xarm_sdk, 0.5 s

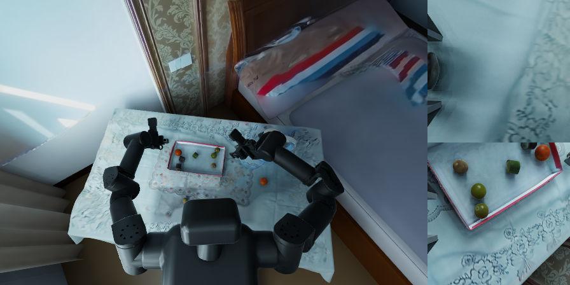R 467 -125 142, 31 40 -86, 78 -62 0, 40. L 580 321 20, 34 5 -94, 15 -99 0, 66. Camera 24 -17 1221, 42 0 -91, -1 -100 -1
right.set_servo_cartesian([467.3, -124.9, 142.1, -179.9, -30.2, 51.6])
right.set_gripper_position(316)
left.set_servo_cartesian([580.4, 320.8, 19.8, 179.9, -19.8, 8.7])
left.set_gripper_position(529)

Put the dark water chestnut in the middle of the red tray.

right.set_servo_cartesian([467.2, -124.8, 141.9, -179.9, -30.1, 51.5])
right.set_gripper_position(320)
left.set_servo_cartesian([581.9, 321.2, 20.1, 180.0, -19.9, 8.7])
left.set_gripper_position(244)
